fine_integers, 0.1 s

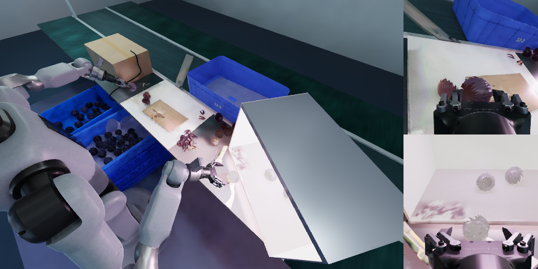R 464 -404 104, 66 -48 -57, -59 -81 0, 90. L 539 459 150, 60 -56 -57, -38 -83 41, 55. Camera 139 -503 872, 45 37 -81, 65 -76 1
46357,-40433,10408,24314,-7881,12681,9024,53852,45854,15045,23636,-2701,9960,5524

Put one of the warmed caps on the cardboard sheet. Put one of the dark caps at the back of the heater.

45861,-40232,9931,24383,-8032,12458,9056,53853,45859,15045,23627,-2716,9966,1422
